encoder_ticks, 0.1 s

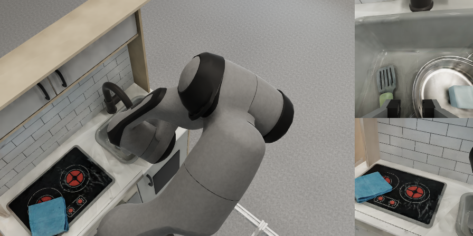R joints -90 50 40 -144 7 192 -27, 368 -281 48, 46 14 -88, 7 -99 -12, 22. Camera -82 38 1052, 34 -39 -86, -76 -65 0
1027,2613,2502,411,2123,4231,1745,22

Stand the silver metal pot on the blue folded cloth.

1055,2641,2486,440,2123,4239,1742,22
